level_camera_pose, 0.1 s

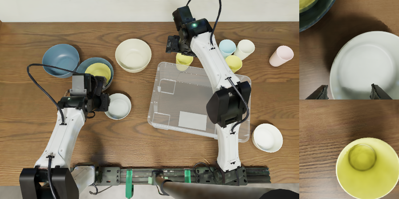R 145 757 478, 3 95 32, 99 1 -15, 92. L -179 798 268, 20 90 39, 98 -16 -14, 36. Camera 904, 1 95 32, 100 -1 0
R536689369503595532599501485092 L455699317520590539598484486036

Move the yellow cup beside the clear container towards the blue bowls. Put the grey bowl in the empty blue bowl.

R540690371507595532598499481093 L455699317520590539598485487036
